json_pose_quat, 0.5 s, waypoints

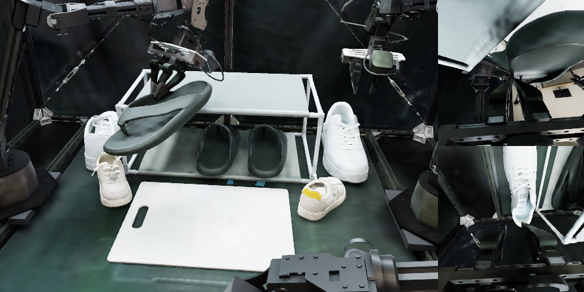R 347 -362 176, 9 4 -100, 2 100 5, 35. L 89 139 246, -49 35 -80, -63 -77 5, 6. Camera -745 -72 582, 88 8 -48, 9 -100 1
{"right": {"position": [0.347, -0.362, 0.176], "rotation": [0.043, 0.010, 0.999, 0.023], "gripper": 0.035}, "left": {"position": [0.089, 0.139, 0.246], "rotation": [0.085, -0.891, 0.326, 0.304], "gripper": 0.006}}

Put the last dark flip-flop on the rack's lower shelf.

{"right": {"position": [0.349, -0.360, 0.175], "rotation": [0.041, 0.010, 0.999, 0.025]}, "left": {"position": [0.068, 0.119, 0.198], "rotation": [0.211, -0.756, 0.578, 0.223], "gripper": 0.000}}
